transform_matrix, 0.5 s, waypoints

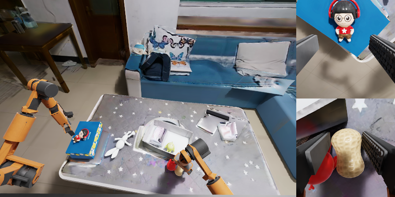R 356 -179 28, 23 -14 -96, -68 -73 -6, 46. L 487 441 204, 2 -2 -100, -82 -58 0, 71. Base. Camera 58 1 879, 71 1 -71, 1 -100 -1
right matrix: 0.697 -0.680 0.229 0.356 -0.668 -0.731 -0.137 -0.179 0.260 -0.057 -0.964 0.028; gripper: 0.046
left matrix: 0.577 -0.817 0.016 0.487 -0.817 -0.577 -0.024 0.441 0.029 0.001 -1.000 0.204; gripper: 0.071
base: 0.000 0.000 0.000

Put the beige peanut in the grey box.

right matrix: 0.699 -0.655 0.287 0.357 -0.665 -0.743 -0.078 -0.182 0.264 -0.136 -0.955 0.025; gripper: 0.034
left matrix: 0.578 -0.816 0.012 0.487 -0.816 -0.578 -0.026 0.441 0.028 0.005 -1.000 0.204; gripper: 0.073
